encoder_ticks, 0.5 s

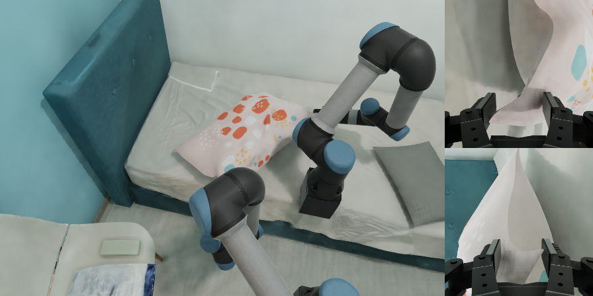R joints -315 -56 129 -103 -38 -65, 43 -676 556, 93 -18 -31, -30 5 -95, 40. L joints -219 -25 119 -239 -139 -62, 389 -142 517, -7 -93 -37, -3 -37 93, 47. Camera 275 479 1679, 14 -59 -80, -97 -23 0
-1531,1407,3514,874,1619,1307,40,-449,1764,3400,-674,465,1340,47

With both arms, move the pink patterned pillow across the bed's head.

-1455,1427,3481,859,1656,1345,2,-465,1769,3389,-692,500,1304,9
